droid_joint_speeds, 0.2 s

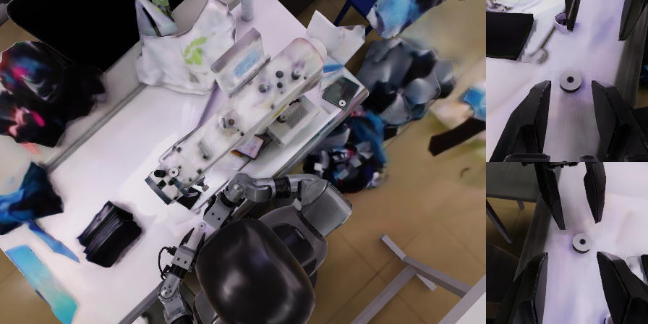R joints -18 -10 46 -21 -22 31 61, 112 102 45, -14 83 -54, 99 17 -1, 36. L joints 31 55 -2 -4 -22 -28 -51, 109 160 28, 34 -80 -50, -92 -39 0, 32. Camera 147 -59 792, 5 -4 -100, -66 -75 0

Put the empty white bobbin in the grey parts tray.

[-0.02, 0.03, 0.00, 0.13, 0.04, -0.10, -0.02, 0.56, 0.03, 0.04, 0.05, 0.02, -0.06, -0.02, -0.04, 0.60]
